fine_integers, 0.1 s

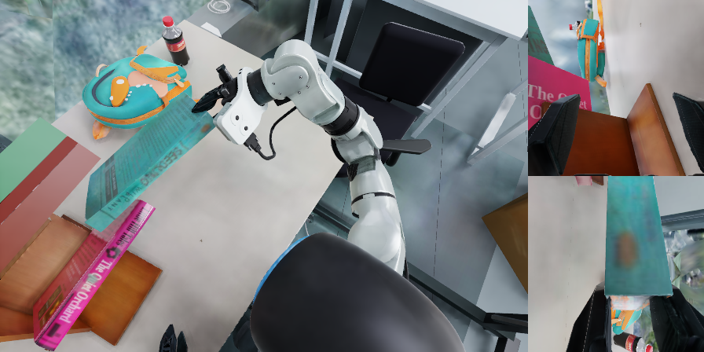R 349 -111 310, 61 59 -54, 58 13 80, 24. L 170 180 85, 71 -67 -24, -17 17 -97, 67. Camera 86 30 672, 29 -32 -90, -74 -67 0
34867,-11098,30984,13626,21777,13664,2432,16961,17995,8487,-8483,19789,-15396,6723

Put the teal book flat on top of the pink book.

36096,-7787,31479,14285,23644,13364,0,16937,17995,8459,-8497,19796,-15382,6757
